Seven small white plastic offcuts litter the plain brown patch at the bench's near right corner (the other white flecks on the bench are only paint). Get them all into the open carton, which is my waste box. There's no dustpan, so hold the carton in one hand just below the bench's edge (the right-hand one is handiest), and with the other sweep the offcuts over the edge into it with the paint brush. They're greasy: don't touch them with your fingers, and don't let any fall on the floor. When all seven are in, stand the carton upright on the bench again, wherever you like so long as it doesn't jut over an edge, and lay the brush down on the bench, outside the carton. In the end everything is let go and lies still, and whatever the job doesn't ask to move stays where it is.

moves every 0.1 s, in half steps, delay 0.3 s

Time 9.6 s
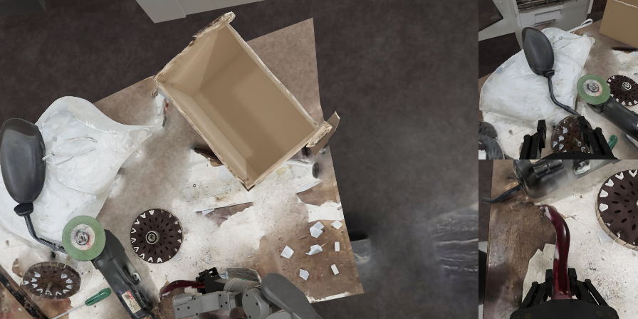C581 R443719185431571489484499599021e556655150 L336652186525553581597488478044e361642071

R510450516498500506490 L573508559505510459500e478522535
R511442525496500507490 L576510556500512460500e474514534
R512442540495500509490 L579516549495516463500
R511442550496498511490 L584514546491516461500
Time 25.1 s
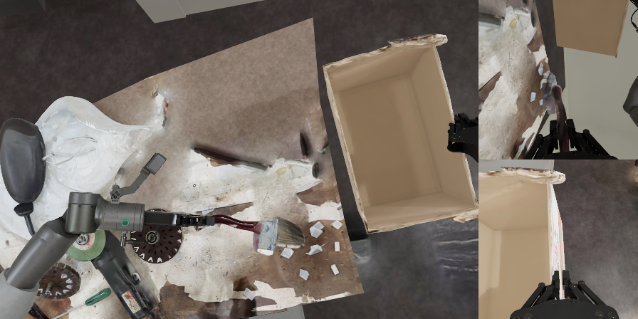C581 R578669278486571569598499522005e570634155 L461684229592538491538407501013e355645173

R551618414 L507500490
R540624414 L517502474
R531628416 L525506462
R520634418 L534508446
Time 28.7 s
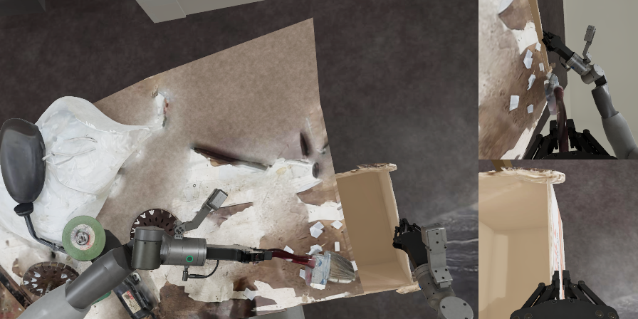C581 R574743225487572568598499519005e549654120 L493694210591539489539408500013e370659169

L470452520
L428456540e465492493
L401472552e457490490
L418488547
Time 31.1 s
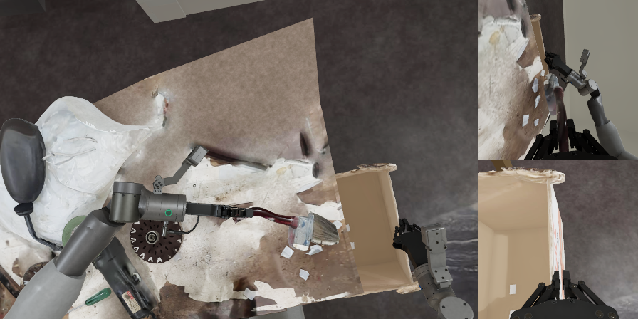C581 R574743225487572568598499519005e549654120 L481690233591539489539408500013e375653178

L516502503
L540494507
L555494512e540482526
L564494510e548478528
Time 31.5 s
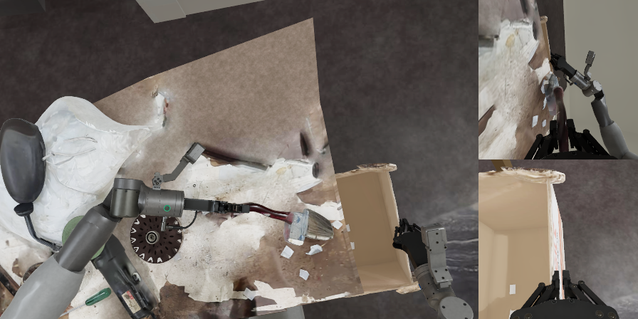C581 R574743225487572568598499519005e549654120 L479694235592539490539408501013e376651179

L560494511
L544494508
L529494507
L497474501
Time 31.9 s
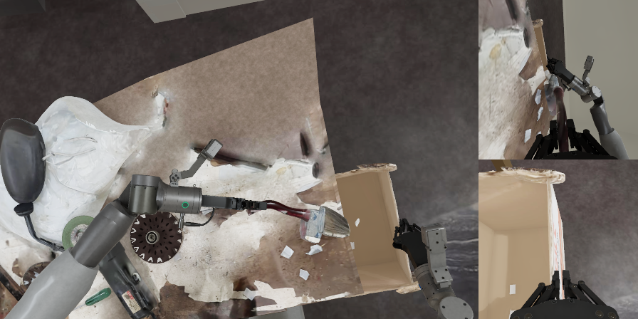C581 R574743225487572568598499519005e549654120 L490694237592539490539408501013e383649183

L477452495
L434454489
L407468481
L394486476
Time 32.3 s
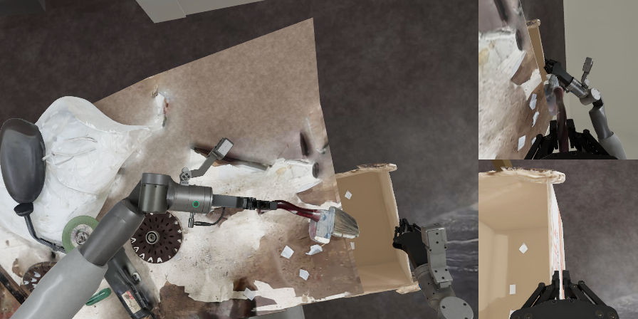C581 R574743225487572568598499519005e549654120 L493692236591539489540408501013e385648184

L397490473
L425494480
L453496489
L483492493
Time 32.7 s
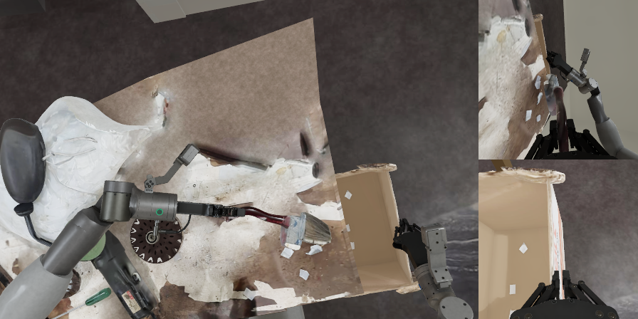C581 R574743225487572568598499519005e549654120 L474688232591539489540408500013e369648179

L494492498
L502490501
L501490503
L501490503
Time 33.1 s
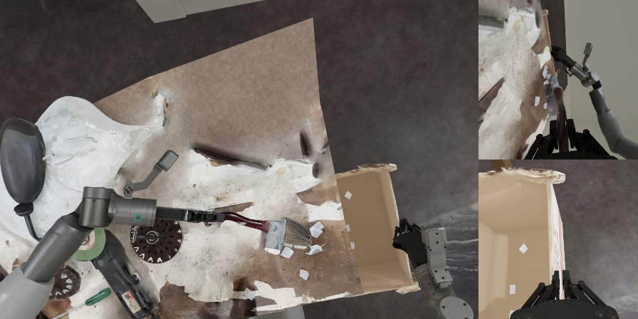C581 R574743225487572568598499519005e549654120 L466689230591539489539408501013e361648175

L501490503
L501490503
L501490503
L500494500
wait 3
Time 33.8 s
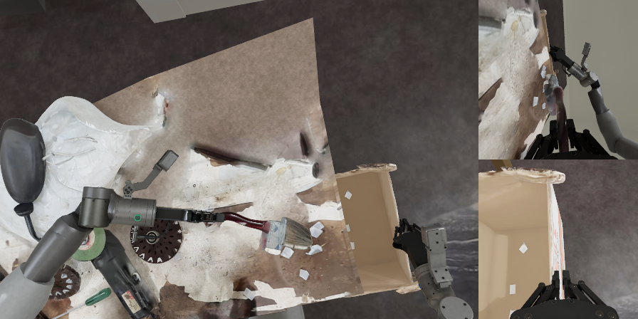C581 R574743225487572568598499519005e549654120 L466688230592538489539408501013e361648175

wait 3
L497522501500498500490
L495544503503494499490
L510532503
L524508504
L552496508e529490526
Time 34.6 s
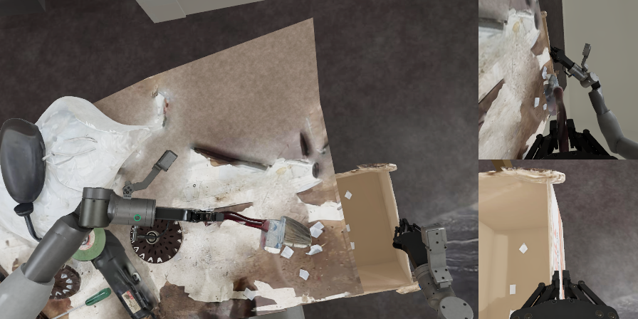C581 R574743225487572568598499519005e549654120 L465691231592538491538408500013e361649174

L569500514e546490534
L582500512
L586502515
L584500514
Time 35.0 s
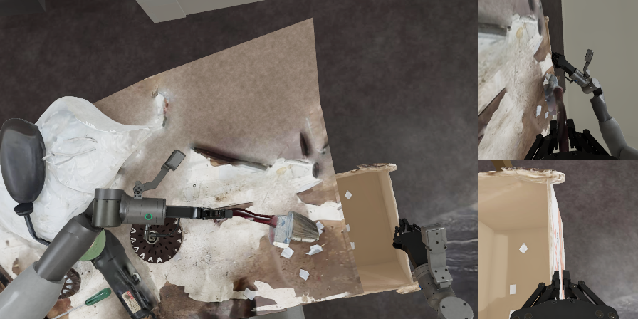C581 R574743225487572568598499519005e549654120 L472693232593537493537407501013e366650175

L578502513
L556502510
L538500506
L499480496
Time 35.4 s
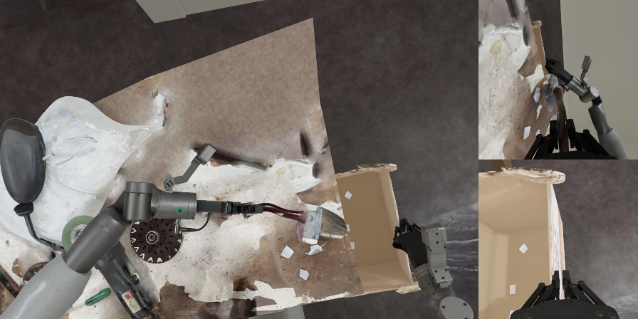C581 R574743225487572568598499519005e549654120 L488693235593537493537407501013e378650181

L475458481
L429464465
L401478447
L387496438
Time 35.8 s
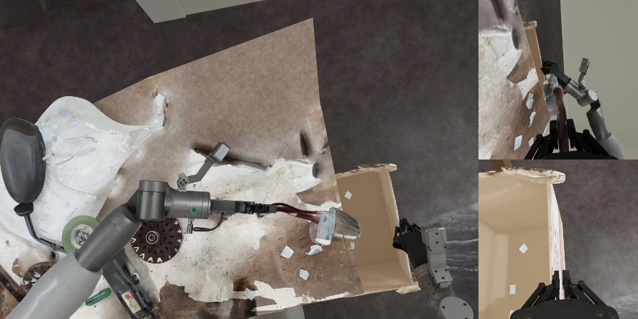C581 R574743225487572568598499519005e549654120 L493690235592538492538407501013e380649181

L392498438e406514426
L421514453e440514439
L451524469
L478530484
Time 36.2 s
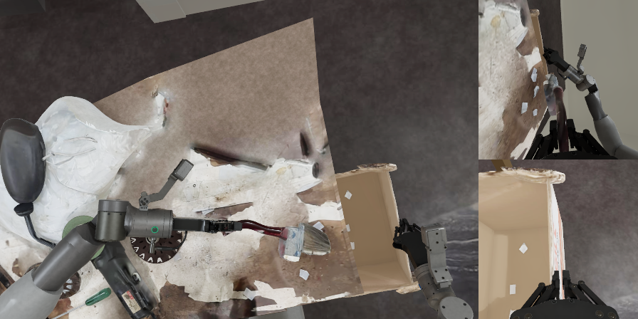C581 R574743225487572568598499519005e549654120 L473686224592538492538407500013e361650173

L493536496
L514522502
L530504504
L558498508
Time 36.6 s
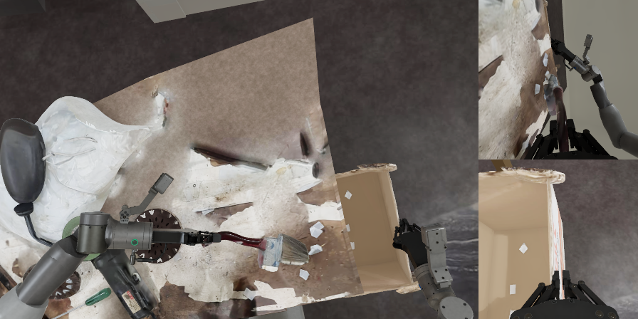C581 R574743225487572568598499519005e549654120 L463692219592538493538408500013e354653165

L578500513e551504537
L591500512
L592502515
L592500515
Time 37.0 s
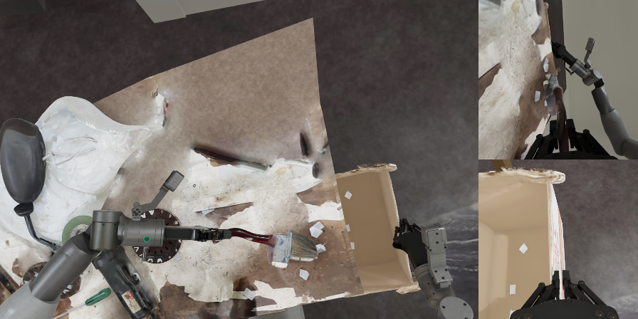C581 R574743225487572568598499519005e549654120 L471693221592537493538407501013e360654167

L588502514
L564502510e560508515
L542502505e544506508
L505478497
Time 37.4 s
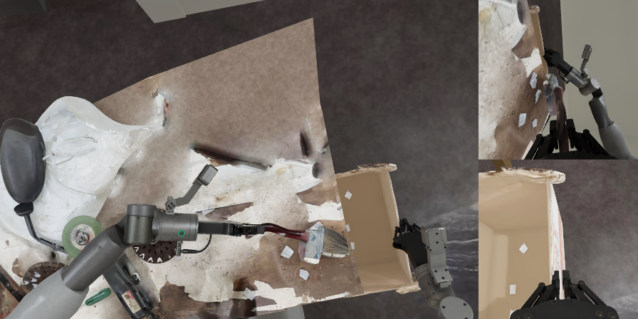C581 R574743225487572568598499519005e549654120 L489693224593537493537407501013e372655174

L480456485
L438462470
L414478453
L396496443e414516428
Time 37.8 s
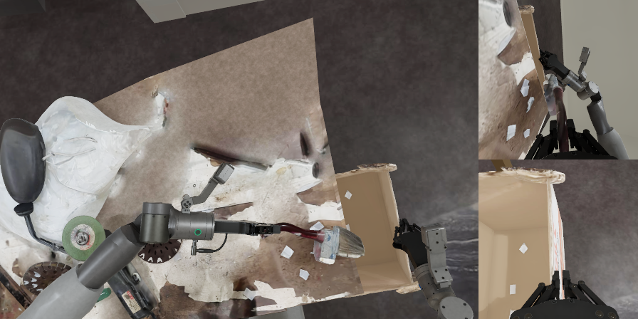C581 R574743225487572568598499519005e549654120 L495691224592538492538407501013e376656175

L396498439e417514419
L400500440
L403500443
L429504458
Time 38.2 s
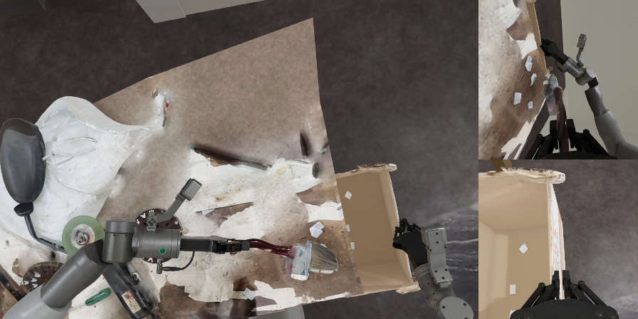C581 R574743225487572568598499519005e549654120 L477686214592538492538407500013e360657165

L454508473
L482502486
L495502496
hold
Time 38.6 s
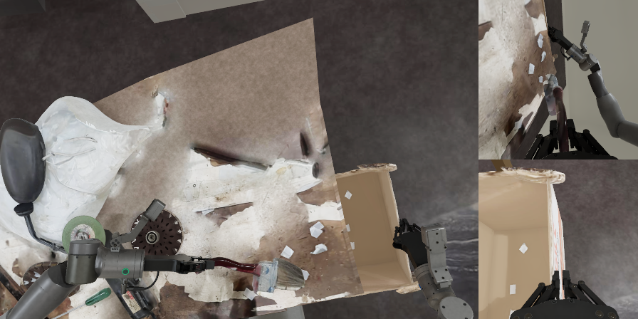C581 R574743225487572568598499519005e549654120 L460687205592538492538407501013e347655152

hold
L501502498
L501504498
L501506498
L498506499
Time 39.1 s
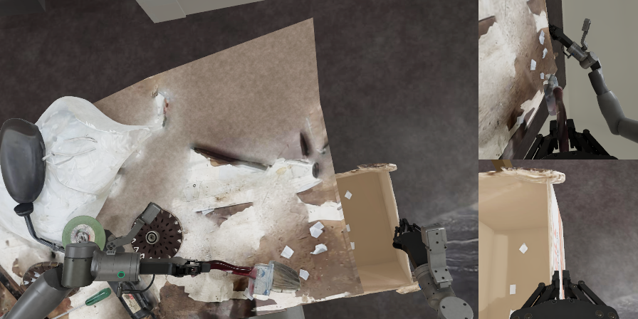C581 R574743225487572568598499519005e549654120 L458687204592538492538407501013e345655150

L498506499e492488506
L500504500e491486508
L496510499
L498510499
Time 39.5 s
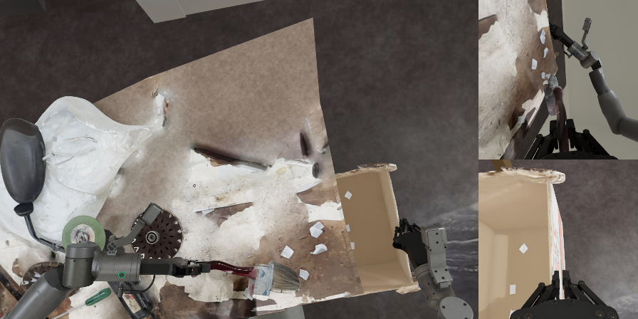C581 R574743225487572568598499519005e549654120 L458688203593537492537407501013e345655150

L498510499499498502490
L499510496
L497508495
L499506496e492490504
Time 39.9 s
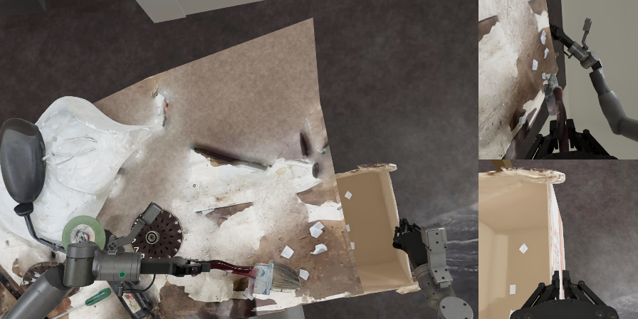C581 R574743225487572568598499519005e549654120 L458689203592537493538407500013e345653151

L499506497e492490504
L499508497
L499510497
L499510497500498500490
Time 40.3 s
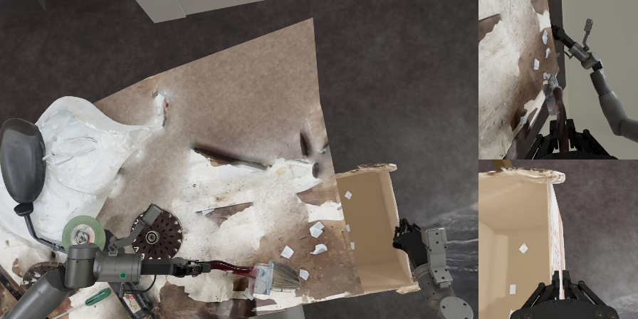C581 R574743225487572568598499519005e549654120 L458690203592538493538407501013e344653150

L499508497
L499508497
L500508500
L500508500e496492507
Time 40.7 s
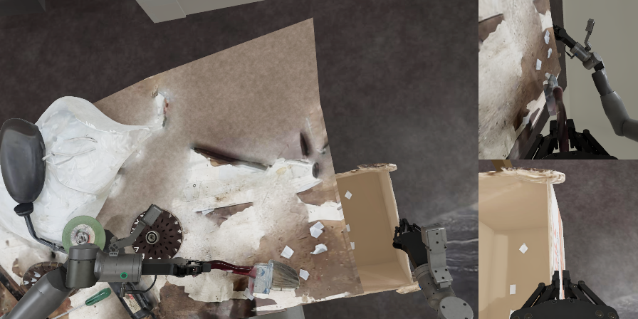C581 R574743225487572568598499519005e549654120 L458692203592538494538407501013e344653150

L501504498e495490509
L498508499
L498508499
L500508500
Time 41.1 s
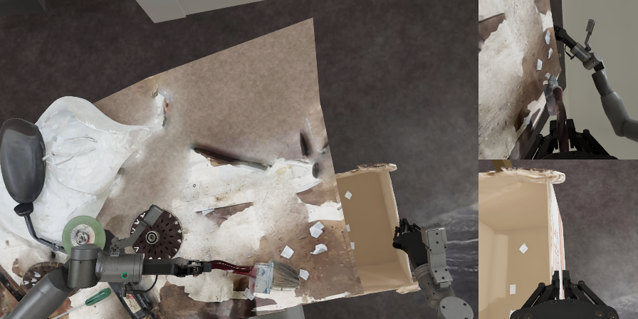C581 R574743225487572568598499519005e549654120 L458692202593537494537407501013e344653150

L501506498
L501508498
L503508499
L503510497
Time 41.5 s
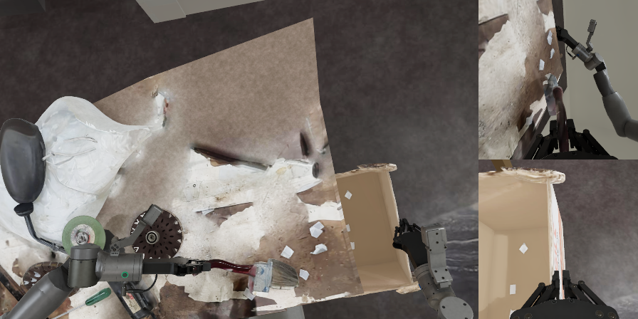C581 R574743225487572568598499519005e549654120 L457693203592538494538407501013e343652151

L501508496
L501510496e498492508
L501512498e498492508
L500500500500500500490
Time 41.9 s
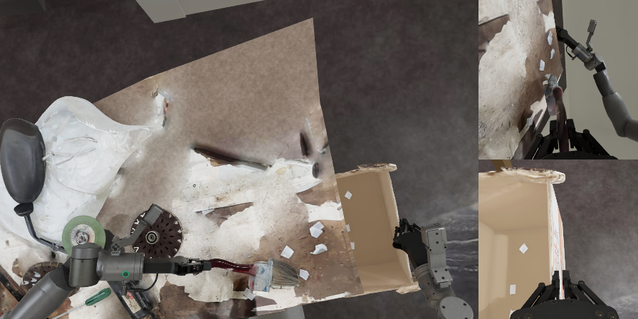C581 R574743225487572568598499519005e549654120 L457694203593537494537407501013e344652151

L500500500
hold
hold
hold
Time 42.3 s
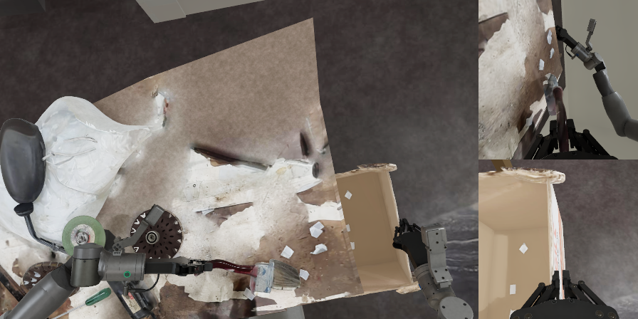C581 R574743225487572568598499519005e549654120 L458694202593537494537407501013e344652152

L514502502
L529500507501500504490
L558500510
L575502514
L586502513
L588502514
L590500514e578538525
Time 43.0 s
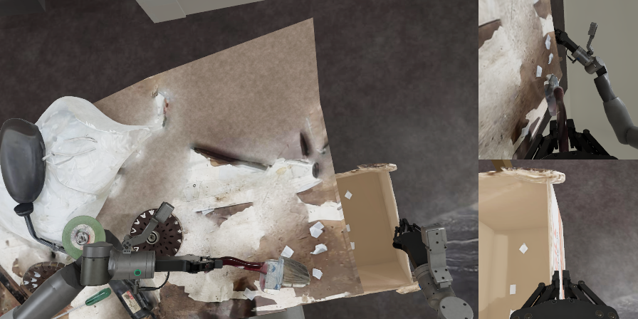C581 R574743225487572568598499519005e549654120 L466694205592538495538408501013e348654156

L590500514e584538521
L587500516
L585500517
L561500511
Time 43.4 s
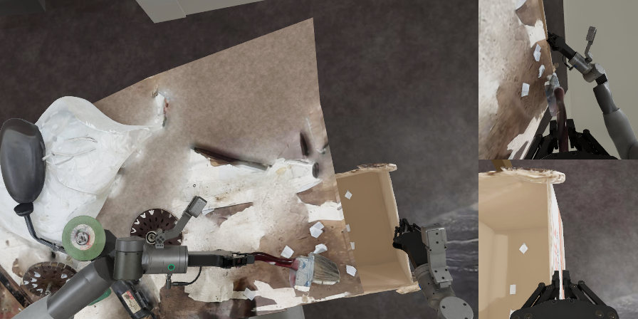C581 R574743225487572568598499519005e549654120 L481694207592539494539408500013e359659162

L542500505e544512506
L506482506e516508497
L484456505
L444462516
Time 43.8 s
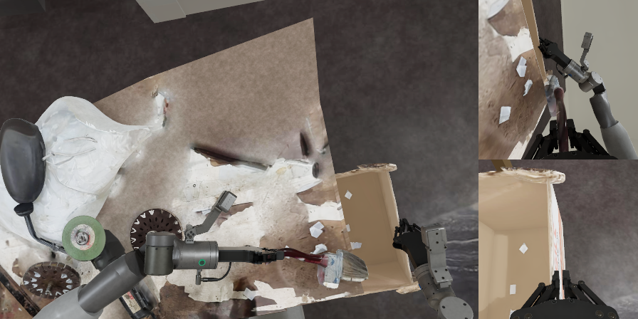C581 R574743225487572568598499519005e549654120 L498694210592538494539408500013e373662167

L420478520
L402492525e449494475
L395494525e450494473
L400498524
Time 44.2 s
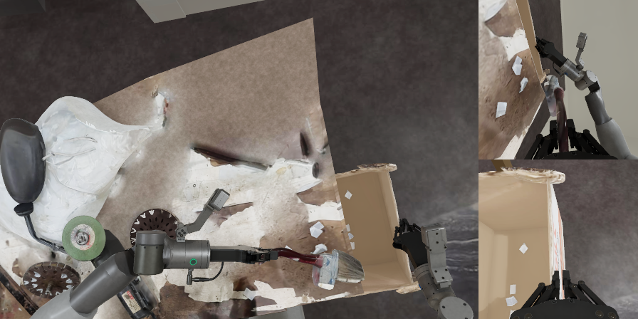C581 R574743225487572568598499519005e549654120 L492689212592538494538408501013e370662166

L406500524
L435510519
L458524514
L482530505
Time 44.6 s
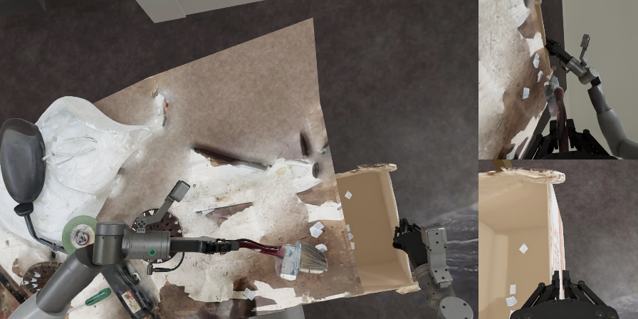C581 R574743225487572568598499519005e549654120 L472688216592538494538408500013e360660161

L493534502e496494505
L514518502e501490515
L524510504
L553502511
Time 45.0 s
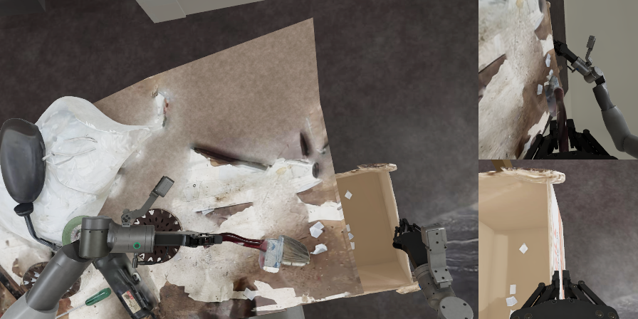C581 R574743225487572568598499519005e549654120 L464693218592538495538408500013e357659160

L578502513
L590500514
L592500515
L590500514
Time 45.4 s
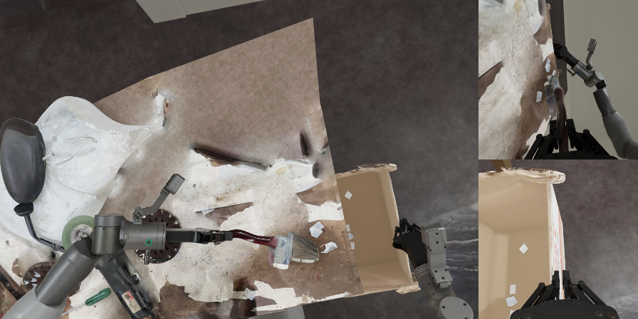C581 R574743225487572568598499519005e549654120 L472694220592538495538408501013e361659163

L588502514
L564502510
L542500507
L506480502
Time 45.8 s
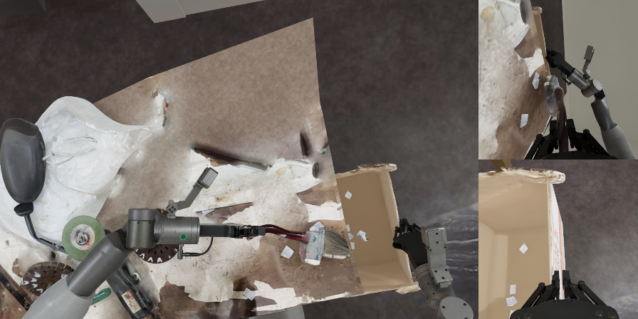C581 R574743225487572568598499519005e549654120 L490694223592538495538408501013e374660170

L483456493
L449462488
L430478482
L440496483
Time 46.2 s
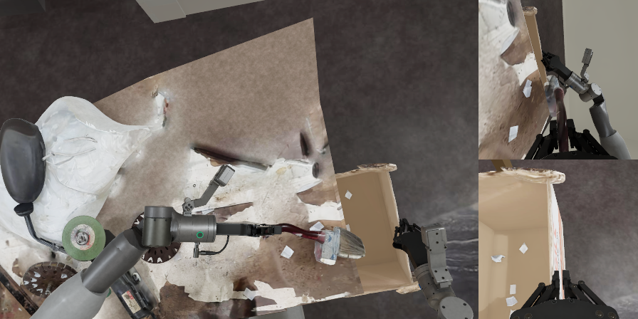C581 R574743225487572568598499519005e549654120 L496692223592539494539408501013e379660172

L462502488
L483502493
L494500498
hold
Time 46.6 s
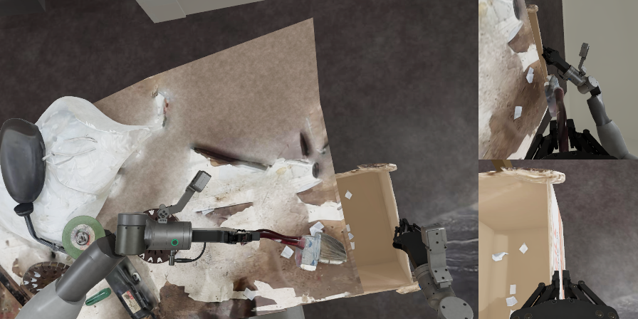C581 R574743225487572568598499519005e549654120 L484689220592539494539408501013e369659168

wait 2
L483500507
L465504512503498499490
L429500536
L408490552
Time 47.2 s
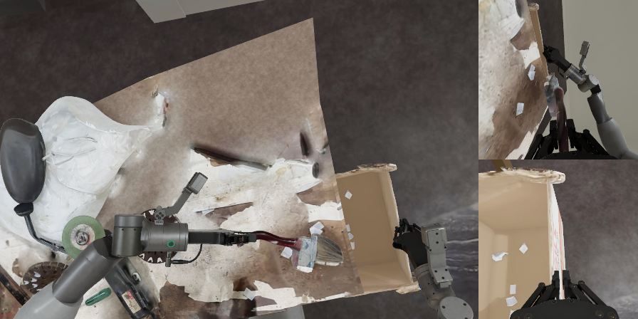C581 R574743225487572568598499519005e549654120 L483689220592538494539408500013e367659167

L422502553
L446520537
L474534515
L493534508
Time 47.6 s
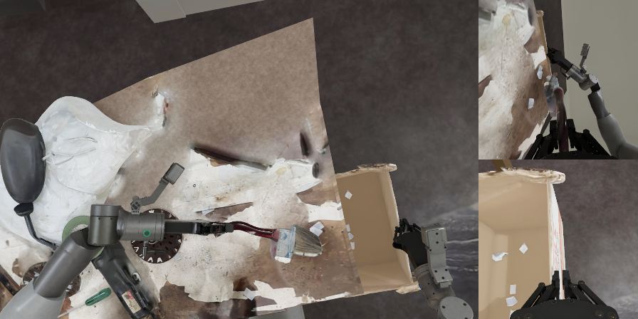C581 R574743225487572568598499519005e549654120 L471688225592538494538407500013e362657167

L516520501e502488513
L528504503e501482521
L548504509
L570502512
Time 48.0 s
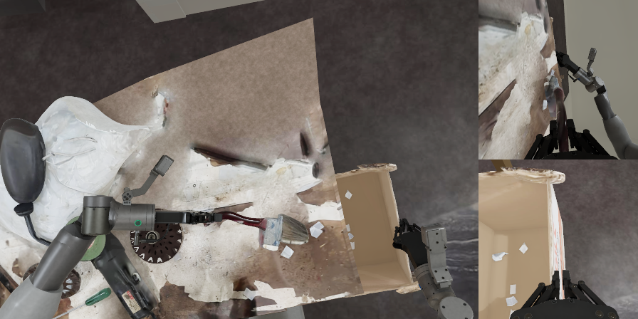C581 R574743225487572568598499519005e549654120 L464694230592538496538408500013e363657168

L585502511
L586502515
L586500515
L582500514
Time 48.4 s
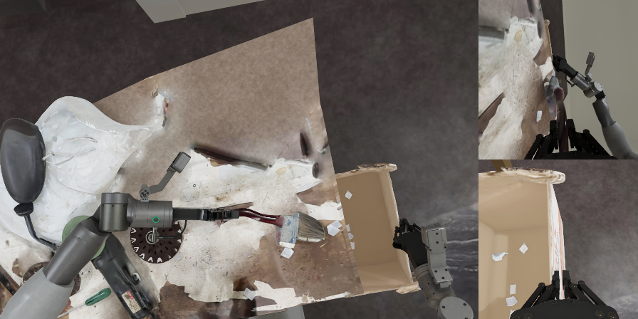C581 R574743225487572568598499519005e549654120 L475694232592538496538407500013e369655173

L560502509
L540502507
L504482499e489486509
L480458489e458488501
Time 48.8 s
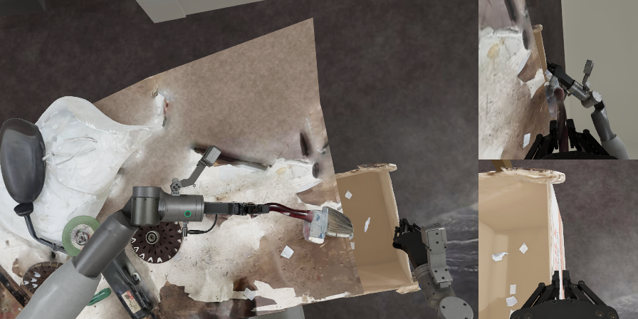C581 R574743225487572568598499519005e549654120 L491694235592538496538407500013e380654178

L438468478
L414480468
L397494460
L395498455
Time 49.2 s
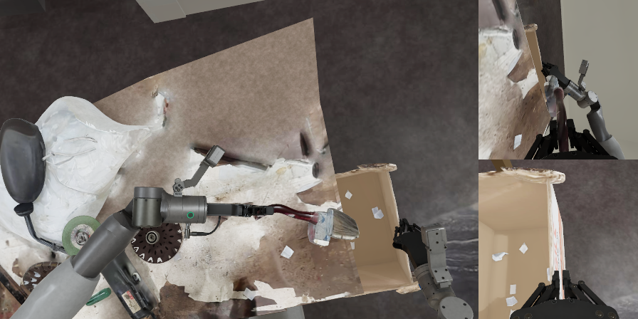C581 R574743225487572568598499519005e549654120 L491690234592538495538407500013e378653178

L391500454e416504435
L390498456e421496432
L397500460
L403502462
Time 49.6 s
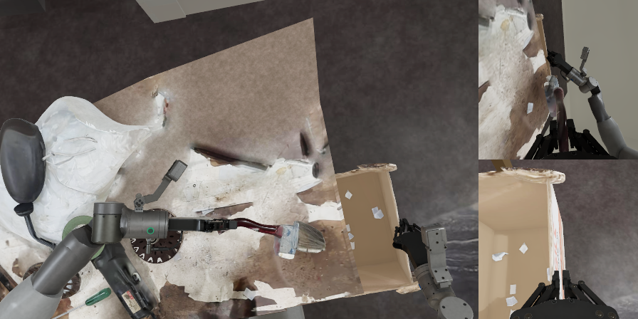C581 R574743225487572568598499519005e549654120 L470688226592538495538408500013e360653169

L431514472
L456526481
L482530490e489492494
L494536500e496490505
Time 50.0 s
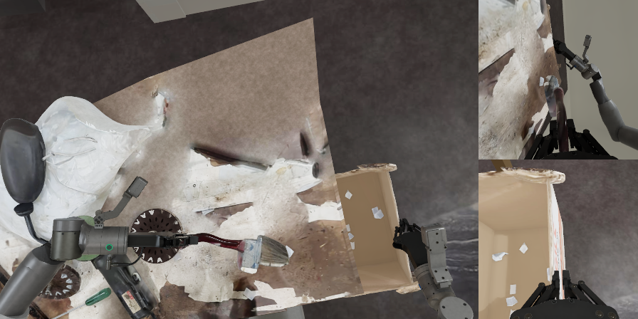C581 R574743225487572568598499519005e549654120 L450688218592538496538408500013e346651157

L510524503
L526510504
L556502510
L576502512
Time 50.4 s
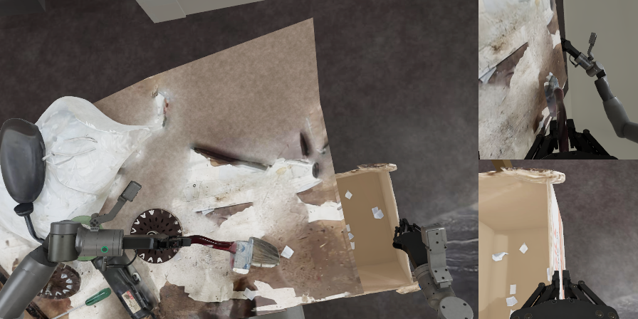C581 R574743225487572568598499519005e549654120 L446694216592538496538407500013e344650155

L589502512e545510544
L590502514e549510543
L590502514
L592502515
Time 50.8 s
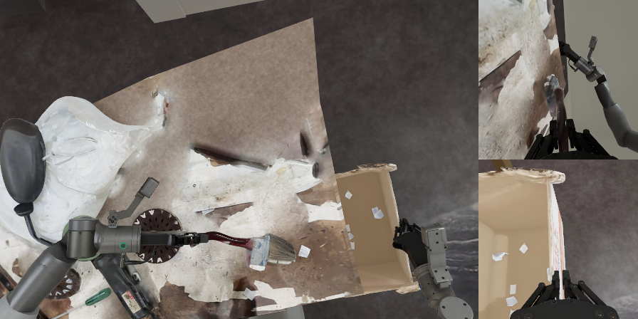C581 R574743225487572568598499519005e549654120 L458694218592538496538408500013e350653160

L592502515
L590500514
L587502516
L586502515e580516519
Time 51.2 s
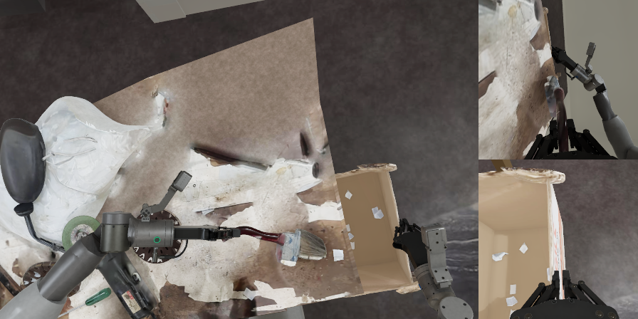C581 R574743225487572568598499519005e549654120 L476695222592538496538407500013e362655168

L564502510e562514510
L542500505
L506480500
L483456493
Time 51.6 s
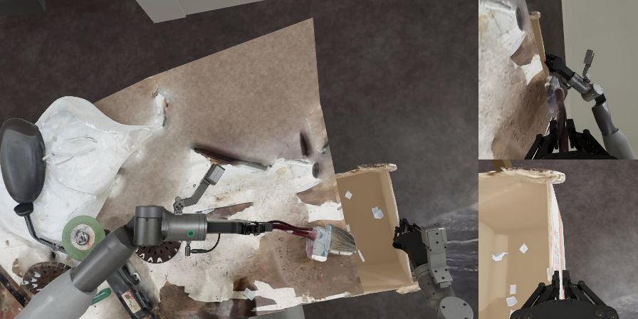C581 R574743225487572568598499519005e549654120 L493695225592538496538408500013e375657174

L450460486
L431478478
L442498479e458516461
L463504484e479518466
